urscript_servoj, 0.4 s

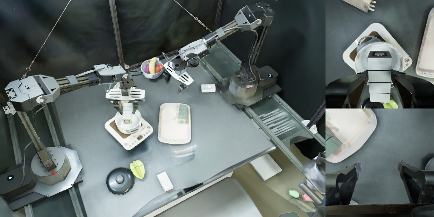R joints -18 -1 31 -10 52 150, 128 -143 85, 18 8 -98, 93 32 19, 62. L joints 10 5 14 1 71 -54, 58 115 129, 1 0 -100, -45 -89 -1, 36. Camera -617 302 1005, 55 -29 -78, -46 -89 0
servoj([-0.3062, -0.0209, 0.5449, -0.1768, 0.8998, 2.6168]) # right
rq_move(0) # right
servoj([0.1710, 0.0820, 0.2479, 0.0109, 1.2355, -0.9500]) # left
rq_move(108) # left

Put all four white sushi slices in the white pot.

servoj([-0.6572, 0.0118, 0.4332, -0.0690, 0.8197, 2.7317]) # right
rq_move(255) # left
